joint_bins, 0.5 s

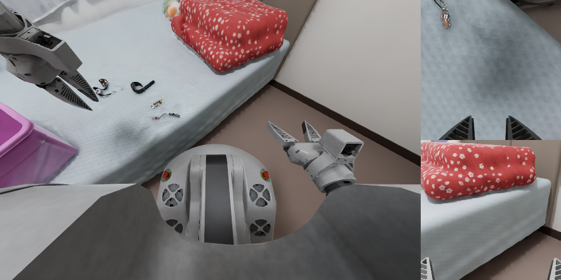R joints -148 6 8 -168 6 0 7, 287 -258 121, 94 0 -34, 0 -100 1, 119. L joints -101 -25 -124 -124 -63 -56 -16, 335 438 185, 8 13 -99, -99 15 -6, 32. Base. Head 0 62. Camera 35 25 482, 46 0 -89, 0 -100 0

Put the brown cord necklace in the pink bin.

128 128 128 128 128 128 128 253 127 134 90 130 76 147 88 74 128 128 128 128 128
